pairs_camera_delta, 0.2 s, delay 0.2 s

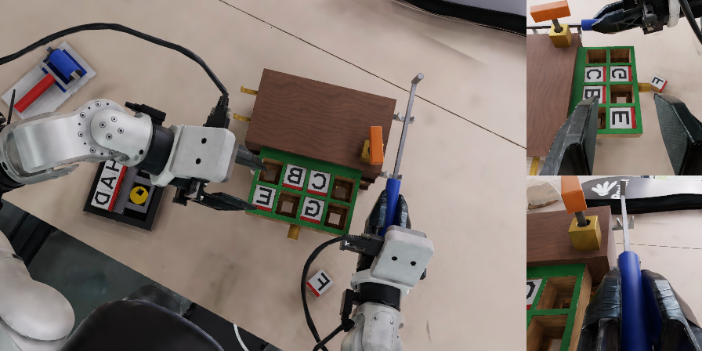R 150 33 721, 21 -87 45, 97 25 5, 16. L -13 11 666, 83 31 47, -25 95 -20, 39. Camera 832, 0 -19 -98

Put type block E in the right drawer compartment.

R: position x=+0 y=+3 z=+15 grip=-16 | L: rotation rx=-0.1 ry=+0.1 rz=+0.0 grip=+1
